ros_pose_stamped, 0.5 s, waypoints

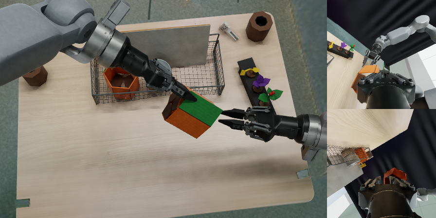R 373 -127 187, 27 96 -3, -85 25 46, 26. L 384 -47 311, -45 -79 -42, -67 -1 74, 2. Camera 100 46 1077, 33 -4 -94, -11 -99 0
right_pose: {position: {x: 0.3726, y: -0.1270, z: 0.1868}, orientation: {x: -0.286, y: 0.658, z: 0.541, w: 0.439}}
right_gripper: {position: 0.0263}
left_pose: {position: {x: 0.3842, y: -0.0472, z: 0.3105}, orientation: {x: 0.711, y: -0.454, z: 0.024, w: 0.537}}
left_gripper: {position: 0.0022}

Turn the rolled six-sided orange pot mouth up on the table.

right_pose: {position: {x: 0.3993, y: -0.0797, z: 0.2059}, orientation: {x: -0.294, y: 0.650, z: 0.549, w: 0.436}}
left_pose: {position: {x: 0.3842, y: -0.0472, z: 0.3105}, orientation: {x: 0.710, y: -0.455, z: 0.024, w: 0.538}}
left_gripper: {position: 0.0000}
